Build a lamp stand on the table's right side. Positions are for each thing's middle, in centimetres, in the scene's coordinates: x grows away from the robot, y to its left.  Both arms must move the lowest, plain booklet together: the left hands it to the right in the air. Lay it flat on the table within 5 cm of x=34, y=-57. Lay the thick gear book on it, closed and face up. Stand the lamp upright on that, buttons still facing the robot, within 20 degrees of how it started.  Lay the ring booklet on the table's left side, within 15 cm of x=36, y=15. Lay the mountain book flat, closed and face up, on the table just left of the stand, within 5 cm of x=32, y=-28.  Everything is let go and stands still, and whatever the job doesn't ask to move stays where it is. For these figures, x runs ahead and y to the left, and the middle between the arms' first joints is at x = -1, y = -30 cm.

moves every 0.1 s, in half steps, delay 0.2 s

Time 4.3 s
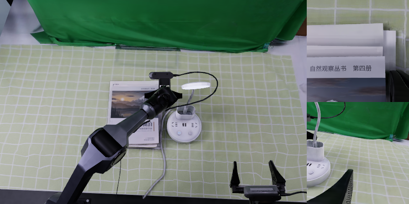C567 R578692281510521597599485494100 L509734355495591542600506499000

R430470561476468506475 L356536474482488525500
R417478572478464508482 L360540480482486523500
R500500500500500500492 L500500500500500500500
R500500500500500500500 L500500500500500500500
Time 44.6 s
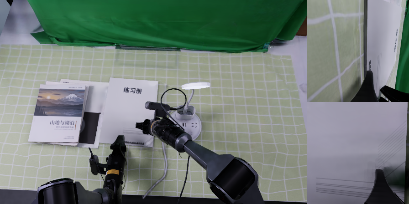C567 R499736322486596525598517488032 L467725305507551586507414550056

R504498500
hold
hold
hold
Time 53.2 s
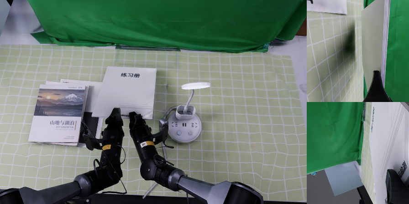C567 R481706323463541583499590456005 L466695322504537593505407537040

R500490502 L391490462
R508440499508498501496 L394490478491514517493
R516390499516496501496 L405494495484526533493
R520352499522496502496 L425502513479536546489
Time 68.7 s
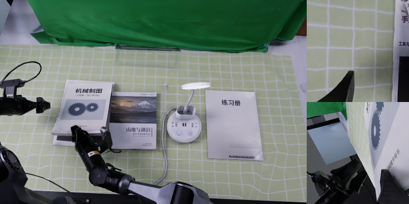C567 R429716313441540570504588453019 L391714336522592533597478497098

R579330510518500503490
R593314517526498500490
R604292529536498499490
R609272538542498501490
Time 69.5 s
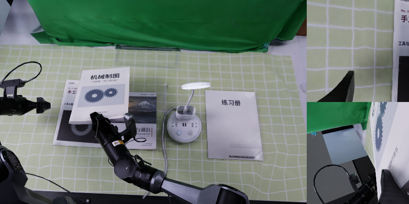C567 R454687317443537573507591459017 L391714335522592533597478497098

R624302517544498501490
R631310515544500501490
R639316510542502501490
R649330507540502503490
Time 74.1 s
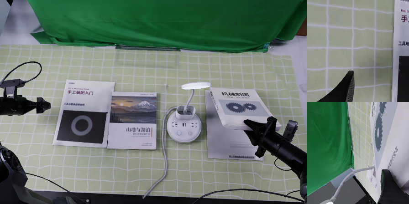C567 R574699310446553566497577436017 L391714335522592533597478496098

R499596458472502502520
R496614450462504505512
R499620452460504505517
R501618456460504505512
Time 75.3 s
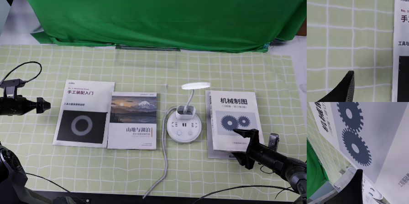C567 R573728302447569549498557418078 L391714335522592533597478496098

R497538452482502501500
R492536438482500503500
R494536424480502501500
R494534418480502499500
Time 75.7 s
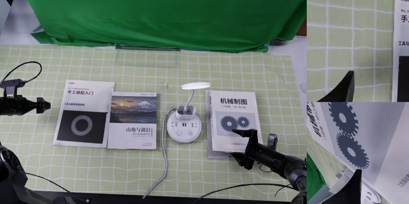C567 R574730301448572546497553415080 L391714335522592533597478496098

R492518424482500501500
R489506429482498501500
R488478441482500503500
R488454451480500505500
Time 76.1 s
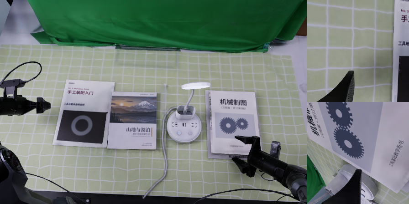C567 R575729295450572548496554416080 L391714335522592533597478496098

R476474474489492489500
R465504492498484472500
R458528505507478457507
R463538513512478451507
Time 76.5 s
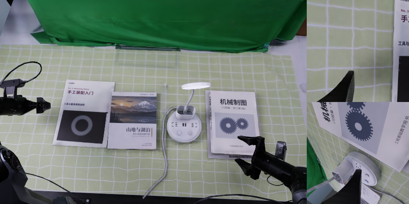C567 R572718293451572548502556417080 L391714335522592533597478496098

R467540516514480449507 L540508505498500502483
R471540518516480449500 L579516510494500504483
R473540518516480447505 L607522514495498508476
R475540516516480445500 L609524516497496510483
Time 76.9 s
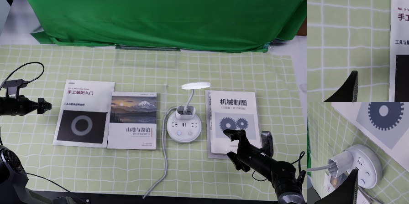C567 R564717300460575552529564429089 L396715335523592531597477495086

R477540516516482441505 L607524514497494510476
R479540516518482439500 L605524514499494510483
R479540516518482439506 L605524514499494508475
R477536518517482437500 L605524514501494508482
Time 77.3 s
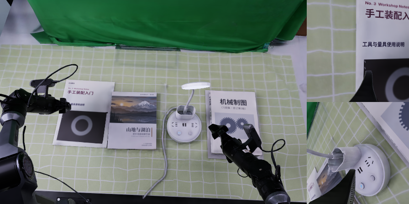C567 R556715306472575560555564446095 L416719336519594527598482495053

R475530520517482435500 L607524512503494508476
R474524522519482432500 L609526510503494508483
R472518522521484432500 L609530510503496508476
R465512521523482432500 L609534510502496506483
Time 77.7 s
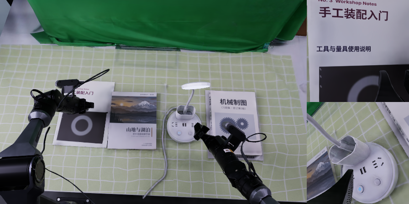C567 R548715311485573567578550463099 L435723337515595526599486495020

R461506521523482434500 L569538509502496504500
R459502519523482434500 L531540510
R457502519523484434500 L505540512
R455500517525484434500 L497542510
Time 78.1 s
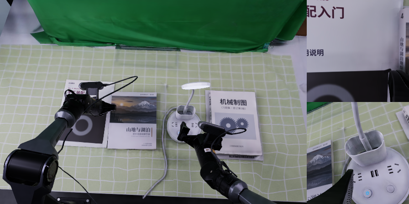C567 R538713315497566575594527479099 L451728337512596526599489495000

R477506512518490451500 L497530508
R500510506512496469500 L497516508
R514514503507500481500 L499508508
R518516503505502486500 L499506508
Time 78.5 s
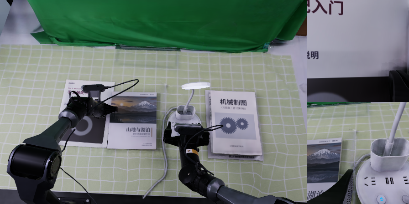C567 R528710317505558581599504491099 L451733337511596526599490496000

R518518503505502486500 L499506508
R518518503505502486500 L499506508
R516514503505502490500 L498504506
R510508501504500494500 L498502504
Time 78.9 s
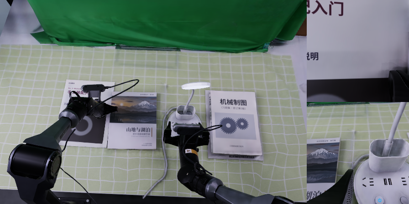C567 R529710318508557582599501490099 L451734338511596527599490496000

R506506500
R502504498
hold
hold
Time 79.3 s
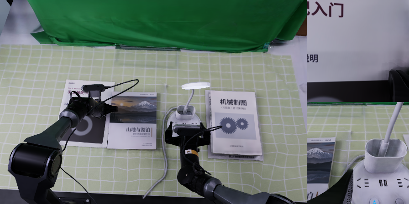C567 R531711318510555583599497490099 L451734338511596527599490496000

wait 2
R502512522
R503524546
R501532562
R497534570
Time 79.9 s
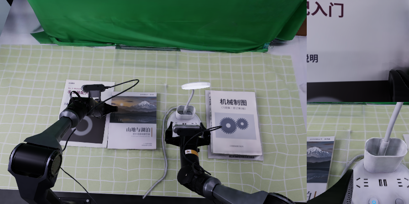C567 R531713319511555583599496490099 L451734338511596527599490496000

R495528565498498504491
R494526557498498504491
R495516538500498504489
R494508527500498504493
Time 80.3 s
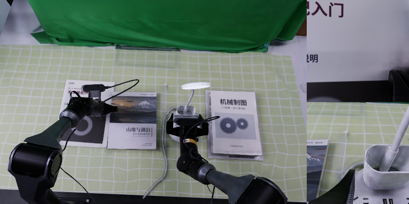C567 R532719329511555583599495490093 L451734338511596527599490496000

R495502516500500504460
R495498510498500504460
R496496506498500504460
R496498506498500504460
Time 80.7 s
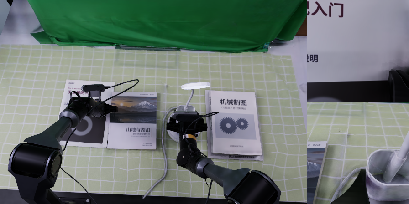C567 R532721333511555583599495491070 L451734338511596527599490496000

R496498506498500504460
R496464506 L504502502
R496434504 L508504503
R504412504 L516502501
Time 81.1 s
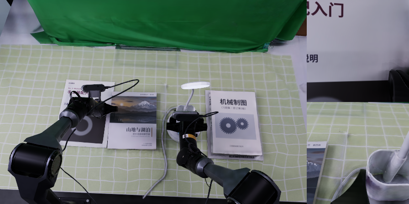C567 R532721333510556583599495491070 L451734338511596527599490496000

R513392509506502504490 L524500496500500500500
R553410516510506503490 L539500489
R590436518512508501490 L547502487498502500500
R617460516510510501490 L559502484
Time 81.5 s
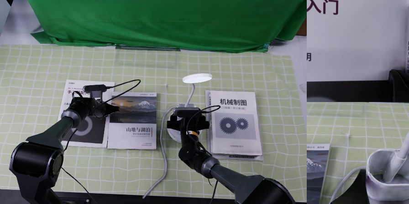C567 R533714332509560580600496492070 L454735338511596527599489497000

R625472513510510501490 L569502481502502500500
R623472515510510501490 L579502478
R624468519514510501490 L583500478
R628462521516510501490 L580500476502502500500
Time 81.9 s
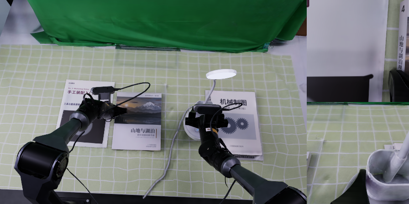C567 R551713333512561578599496488070 L462735336511596527599490497000

R636456526518512499490 L581498478
R600456521518510497490 L569498481502502498500
R555454518518508497490 L557498484
R525456516518506497490 L535498489
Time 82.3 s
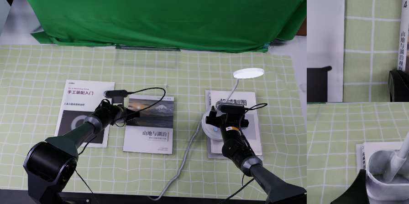C567 R569715334513563577599498485070 L474735333511595528599490497000

R517454517518506497490 L522498494
R517454517518506497490 L488494501
R517454517518506497490 L458492507498502504500
R517456517516506499490 L441496512501504516500
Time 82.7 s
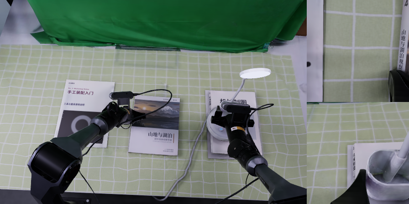C567 R572715334514563577599498484070 L478735331511595528599489497000

R513462515514504499490 L429498513506506526500
R509472513512504497490 L425500512508508533500
R503482510508502499490 L425500512511510537500
R499488508 L446500506506506526500
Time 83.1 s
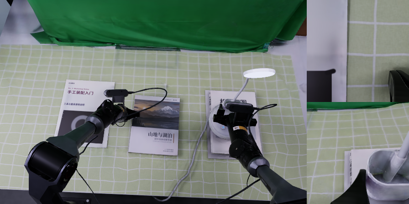C567 R574712334516559579598497482070 L470735334505595530600496495000

R496496504 L466498502503502514500
R496500500 L482496497500500506500
R496502498 L488496495
R496502498 L490496495
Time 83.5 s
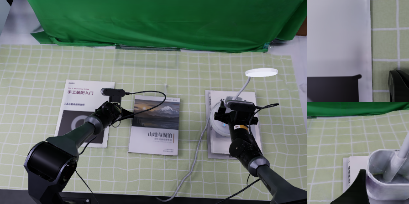C567 R575709336517557581598498481070 L464735336495594533599508491000

R496502498 L492496495
R498504498 L492496497
R498504498 L494498496
R498502498
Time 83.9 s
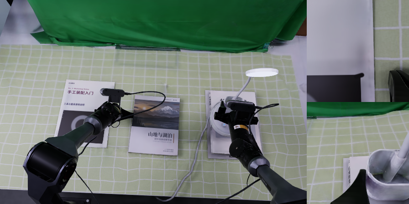C567 R575709336517556581598498481070 L463735335494594533599509491000

R498504498
R498504498
hold
hold
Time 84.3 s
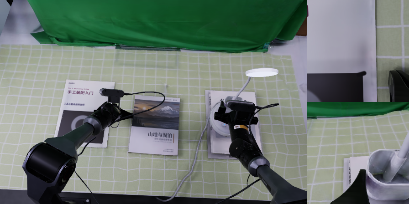C567 R574709336517556581598498481070 L462735335494594533599510491000

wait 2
R518510499 L496508502
R536518497 L490518503
R546522497 L482516501
R548524495 L480514501500500500500
R536526495 L472510502498502502500
R524526498 L464512499
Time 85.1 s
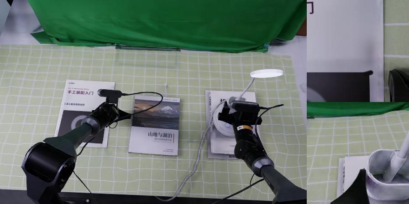C567 R579710336516556581598498482070 L460736335493594533599510492000

R514524499 L454512497
R510522499 L450512498
R510518499 L444510498
R510514499 L446510498
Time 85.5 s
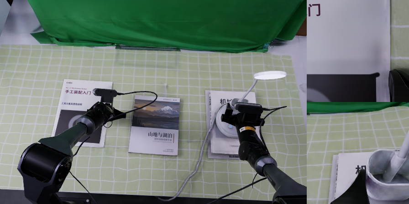C567 R581713335515557581598498483070 L455736336493594534599511491000

R510510499500502498519 L446510498
R510510497500502498519 L448510500
R510510497500502498514 L456510499
R505524490492502501500 L464510499
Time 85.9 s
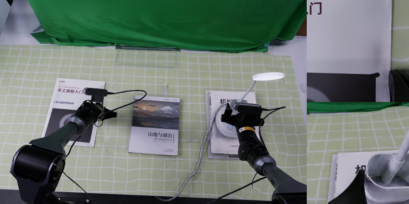C567 R581713336516555582598498483080 L446736336492594533599511491000

R499520464488502503512 L480510497
R498510442488502503512 L490510497
R490492417490500503506 L497476492498500498514
R485480403490500501500 L501440490498500498506
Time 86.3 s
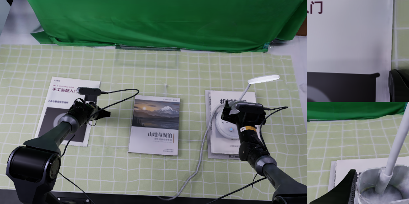C567 R582710336517552584598498482096 L441736337492594533599511491000

R480472395490498501500 L480420473498500498518
R476470393488496501500 L463412463500500498516
R478492423488496501500 L446414452502500498532
R481512457488494501500 L440420440500502498523
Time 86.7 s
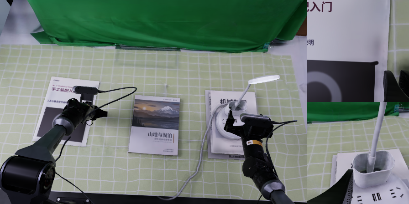C567 R582702322519551584598498479099 L438727334492594532599511491017

R482524479488494503500 L461452457498502498511
R483524487490494503500 L484480477
R483522489490494503500 L502498494
R483522489490494503500 L506502498
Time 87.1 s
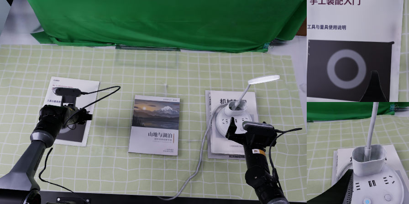C567 R582699316520552583598498478099 L429715326492594533599511492044

R487518491492494503500 L506500500
R492512495496496502500 L506500500
R496506496 L504500502
hold
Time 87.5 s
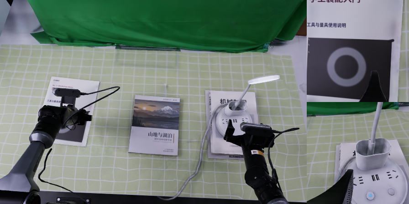C567 R580701314517555581598498481099 L429715326493594532599510492044

hold
hold
hold
hold
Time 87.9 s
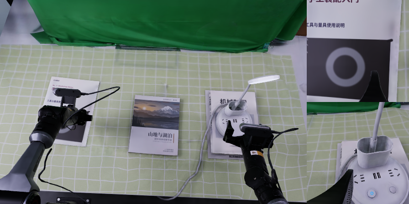C567 R580702314517556581598498481099 L429715326493594532599510492044

hold
hold
hold
hold
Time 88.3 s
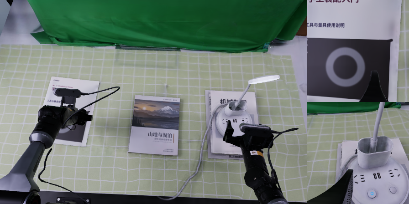C567 R580702314516556581598498481099 L429715326493594532599510492044

hold
hold
hold
hold
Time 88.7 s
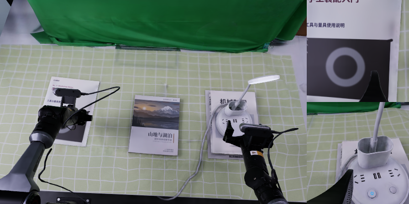C567 R580702314516556581598498481099 L429715326493594532599510492044

hold
hold
hold
hold
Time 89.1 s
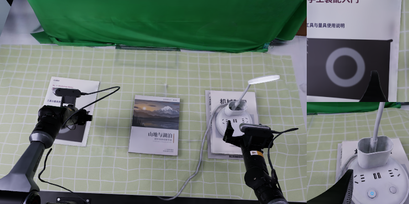C567 R580702314516556581598498481099 L429715326493594532599510492044

done
